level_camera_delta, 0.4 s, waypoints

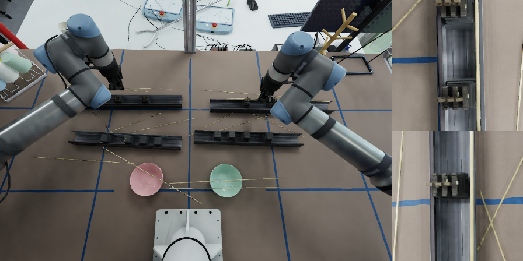R 311 685 425, 0 100 0, -2 0 -100, 2. L -328 683 476, -1 100 0, 0 0 100, 3. Camera 808, 2 93 37, 100 -2 0

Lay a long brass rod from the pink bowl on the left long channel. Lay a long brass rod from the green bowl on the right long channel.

R494553506500499500498 L495552497500500500497
